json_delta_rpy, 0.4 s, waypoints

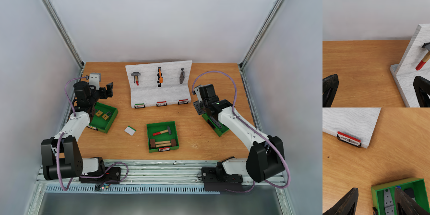R 338 -212 153, 61 0 -79, 38 -88 29, 45. L 415 306 213, 92 -17 -35, -15 -99 9, 92. Camera -156 5 951, 50 0 -86, 0 -100 1

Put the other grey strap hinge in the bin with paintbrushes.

{"right": {"position": {"x": 73.6, "y": 55.1, "z": 36.2}, "rotation": {"roll": 18.9, "pitch": -27.0, "yaw": -11.4}, "grip": 0.50}, "left": {"position": {"x": 0.1, "y": 0.0, "z": 0.2}}}
